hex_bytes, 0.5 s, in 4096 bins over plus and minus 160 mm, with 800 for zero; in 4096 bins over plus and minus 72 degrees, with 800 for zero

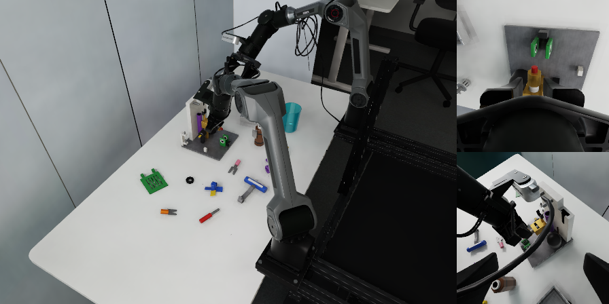R 20 636 1057, -54 67 -51, -49 24 84, 100. L -37 753 946, -12 93 34, -45 25 -86, 27. Camera 851, 0 69 73, 100 0 0

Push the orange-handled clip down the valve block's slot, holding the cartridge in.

80080080080080080000079FAA36927A681D790BCF
